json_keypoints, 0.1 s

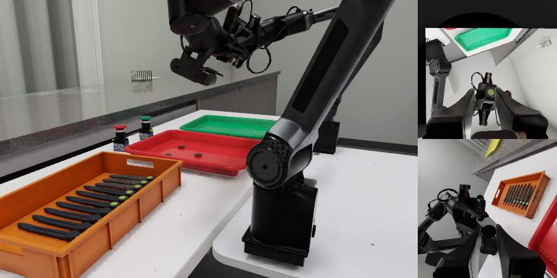R 200 -33 289, 23 94 -25, 43 -33 -84, 20. L 191 39 278, 8 -93 -37, 94 -6 34, 31. Camera -89 745 293, 39 -88 -27, -91 -41 0
{"right": {"points": [171.7, -145.7, 318.4, 191.1, -26.3, 305.6, 208.3, -39.3, 272.2]}, "left": {"points": [181.7, 150.0, 322.7, 215.3, 37.5, 287.2, 167.4, 40.3, 269.6]}}

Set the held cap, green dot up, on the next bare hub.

{"right": {"points": [169.2, -141.1, 331.5, 183.9, -20.9, 329.4, 196.8, -27.8, 298.5]}, "left": {"points": [180.4, 142.2, 331.2, 216.2, 26.6, 310.5, 166.7, 25.9, 294.5]}}
